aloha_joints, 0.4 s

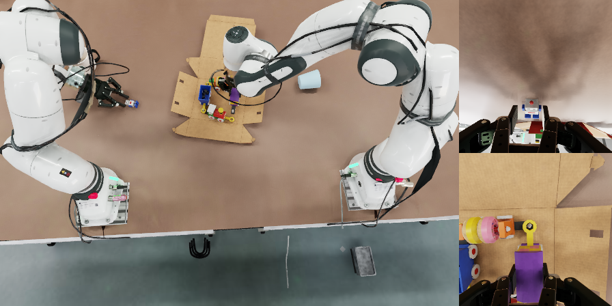R joints 39 28 16 -115 -10 142 73, 346 -27 69, -1 1 -100, -20 -98 -1, 38. L joints -31 35 42 -136 -67 101 -9, 367 451 25, -22 -75 -62, 96 -28 0, 39. Camera -255 16 1139, 31 0 -95, -6 -100 -1
[-0.536, 0.615, 0.729, -2.371, -1.176, 1.768, -0.155, 0.44, 0.683, 0.490, 0.277, -2.007, -0.170, 2.478, 1.277, 0.43]

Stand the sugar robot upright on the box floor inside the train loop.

[-0.518, 0.642, 0.715, -2.360, -1.200, 1.756, -0.137, 0.44, 0.683, 0.496, 0.277, -1.999, -0.170, 2.476, 1.275, 0.00]
